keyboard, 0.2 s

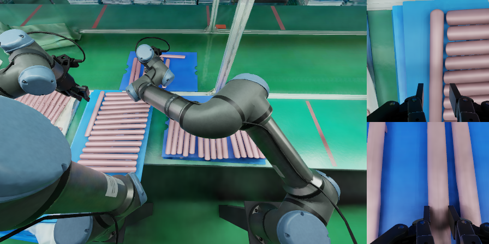R -166 702 712, 2 88 48, 100 0 -4, 25. L -477 569 424, 1 100 9, 100 0 -7, 34. Camera 733, -1 89 46, 100 1 0

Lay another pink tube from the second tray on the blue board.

R> f4 x24 L> d2 f35 w12 x1
